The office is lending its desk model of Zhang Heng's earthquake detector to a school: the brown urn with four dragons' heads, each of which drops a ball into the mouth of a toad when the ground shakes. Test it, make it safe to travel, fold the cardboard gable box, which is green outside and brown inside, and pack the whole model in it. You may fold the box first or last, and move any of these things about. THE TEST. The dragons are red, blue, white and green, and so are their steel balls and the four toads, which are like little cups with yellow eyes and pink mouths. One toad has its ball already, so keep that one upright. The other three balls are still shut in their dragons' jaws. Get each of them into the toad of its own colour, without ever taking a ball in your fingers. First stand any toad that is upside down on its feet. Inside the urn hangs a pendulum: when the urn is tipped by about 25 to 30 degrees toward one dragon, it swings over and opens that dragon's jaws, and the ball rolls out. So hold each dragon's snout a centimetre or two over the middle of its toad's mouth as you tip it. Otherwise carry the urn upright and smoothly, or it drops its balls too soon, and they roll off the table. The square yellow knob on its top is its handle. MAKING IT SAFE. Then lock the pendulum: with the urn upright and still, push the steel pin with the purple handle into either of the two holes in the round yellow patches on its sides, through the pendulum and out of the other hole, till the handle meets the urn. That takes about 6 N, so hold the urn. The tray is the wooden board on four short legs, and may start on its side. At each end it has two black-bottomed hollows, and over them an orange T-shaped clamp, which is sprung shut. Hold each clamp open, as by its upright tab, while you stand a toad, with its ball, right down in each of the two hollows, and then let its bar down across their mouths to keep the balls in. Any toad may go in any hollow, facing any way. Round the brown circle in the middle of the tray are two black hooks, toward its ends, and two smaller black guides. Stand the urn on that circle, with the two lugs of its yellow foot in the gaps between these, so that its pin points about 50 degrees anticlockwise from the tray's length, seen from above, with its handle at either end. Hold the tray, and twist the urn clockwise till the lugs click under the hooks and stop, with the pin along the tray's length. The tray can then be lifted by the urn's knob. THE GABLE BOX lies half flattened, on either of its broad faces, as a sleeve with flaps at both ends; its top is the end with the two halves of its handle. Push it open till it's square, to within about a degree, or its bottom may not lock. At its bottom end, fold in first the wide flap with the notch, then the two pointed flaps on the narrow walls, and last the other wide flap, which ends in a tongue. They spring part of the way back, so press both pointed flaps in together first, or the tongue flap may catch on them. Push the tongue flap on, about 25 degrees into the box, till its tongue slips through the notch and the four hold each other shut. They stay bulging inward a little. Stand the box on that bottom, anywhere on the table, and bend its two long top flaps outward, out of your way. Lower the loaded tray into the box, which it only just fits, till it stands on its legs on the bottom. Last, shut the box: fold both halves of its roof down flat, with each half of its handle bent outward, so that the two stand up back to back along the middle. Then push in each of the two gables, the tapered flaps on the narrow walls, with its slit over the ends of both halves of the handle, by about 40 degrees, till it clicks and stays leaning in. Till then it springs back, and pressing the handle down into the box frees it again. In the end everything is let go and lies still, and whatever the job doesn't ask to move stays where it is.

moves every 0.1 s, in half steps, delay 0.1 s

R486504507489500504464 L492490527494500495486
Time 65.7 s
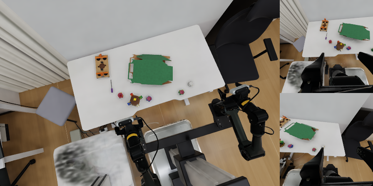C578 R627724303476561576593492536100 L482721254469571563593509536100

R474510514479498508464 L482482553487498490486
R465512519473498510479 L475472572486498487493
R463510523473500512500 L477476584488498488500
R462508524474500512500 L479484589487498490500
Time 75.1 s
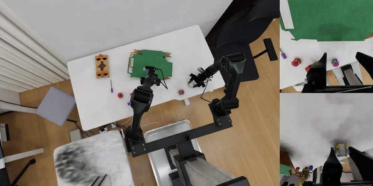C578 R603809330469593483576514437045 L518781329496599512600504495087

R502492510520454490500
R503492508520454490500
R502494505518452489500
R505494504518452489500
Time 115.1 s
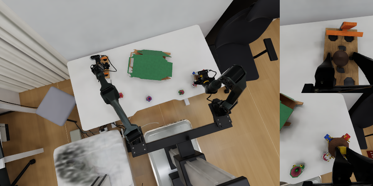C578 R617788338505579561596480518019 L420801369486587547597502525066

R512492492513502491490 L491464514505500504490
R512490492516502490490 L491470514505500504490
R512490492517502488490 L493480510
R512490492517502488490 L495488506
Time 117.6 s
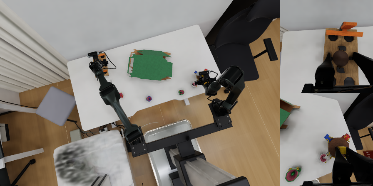C578 R620785339509576564596477514019 L420785369481586548595504532066

R496502509475494515490 L552450487500496500490
R492498516476494518490 L565466479496498498490
R491496520478494519490 L568476476
R489496524477494516490 L575480475496500498490
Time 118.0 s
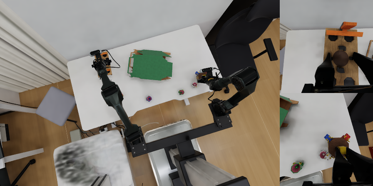C578 R622785339502585553598488516019 L428776366480586546594503534066

R488496525477492516490 L578482474496502498490
R487496527480494515490 L575484475
R477496545483492512490 L576488473497504501490
R466496564489492510490 L576490473499504502490
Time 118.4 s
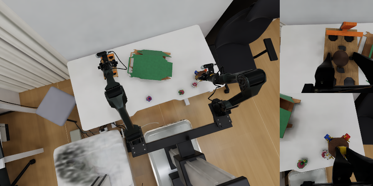C578 R621784342494590543598498519019 L441773361482588543594503534066

R462496573490494507490 L576492473499506502490
R464500574491494505490 L578494474501508503490
R465502572490494502490 L579496472501510503490
R466504568490494502490 L579496472502512501490
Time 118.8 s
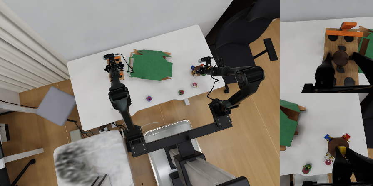C578 R614783353489591540598503522019 L454772355482589542595504531066

R466502568491492500490 L579498472502514501490
R466502568492490498490 L581498471504516502490
R468502565494490499490 L579500472504516502490
R475508544494492499490 L581500471504518502490
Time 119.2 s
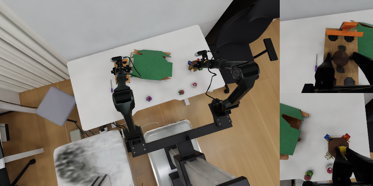C578 R609784364486592537597504525019 L466771350485589543597505523066

R484516526494494499490 L581500471502520501490
R488520512494496499490 L581502471502522501490
R490522507 L581502471502524501490
R493522506 L582502470504526502490
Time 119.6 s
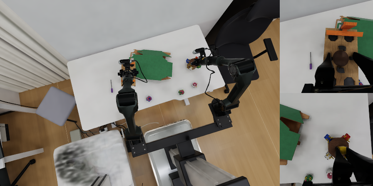C578 R608787368486593535596505526019 L479771345489589545599505513066

R494520508 L580504469504526502490
R492510512 L583504468504528502490
R493508510 L586504467503530499490
R495508506 L585504469503530499490
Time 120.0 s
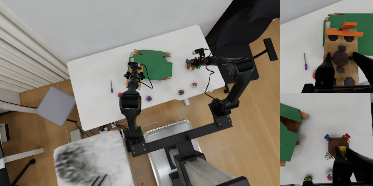C578 R608789368486593535596505526019 L492771340495588547600507499066

R495508506 L586504467503530499490
R495508506 L587506465503530499490
R494508504 L584506466501530498490
R495508502 L585508464502532496490
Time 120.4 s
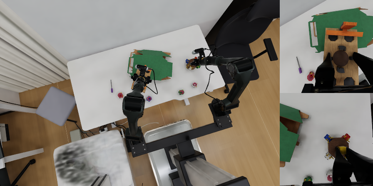C578 R607789369486592535596505527019 L505771335503587548598506482066

R497508497 L586508462502532496490
R498508495 L583508463502532496490
R499508493 L583508463503536497490
R500506491 L586510462503538497490
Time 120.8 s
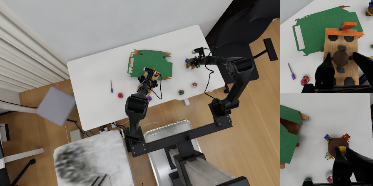C578 R607789370485592536596505527019 L518771330512587548594505467066

R500506491 L575510466503534497490
R500508491 L576514464503538497490
R500506491 L578518461503542499490
R500506491 L562520465500532500490
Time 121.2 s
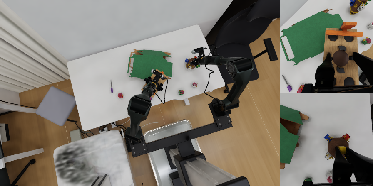C578 R607789370485592536596505527019 L530771327523585548586505449066

R499506493 L564526461498534499490
R499506493 L569532459498538499490
R500506491 L577540456498546499490
R500506491 L581542458499550497490
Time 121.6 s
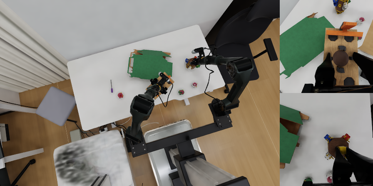C578 R607789370485592536596505527019 L540773322532584544574506433066

R499506493 L568558467498550499490
R500506491 L555574470496550500490
R500506491 L534560478495534502490
R499506493 L520568481495530502490
